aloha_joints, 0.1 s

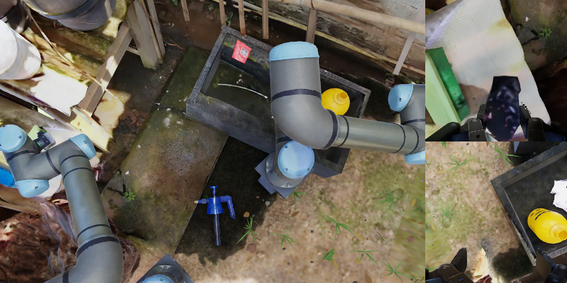R joints -44 -101 123 -114 -90 -38, -170 -673 469, 0 0 -100, 100 -9 0, 88. L joints 75 -76 102 -117 -80 -104, 585 328 446, 5 17 -98, -100 1 -5, 44. Camera 23 51 1727, 17 -16 -97, -69 -72 0
[1.301, -1.324, 1.780, -2.044, -1.393, -1.823, 0.50, -0.763, -1.756, 2.153, -1.981, -1.575, -0.661, 1.00]

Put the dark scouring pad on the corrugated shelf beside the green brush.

[1.308, -1.277, 1.797, -2.103, -1.388, -1.821, 0.05, -0.763, -1.756, 2.153, -1.981, -1.575, -0.661, 1.00]
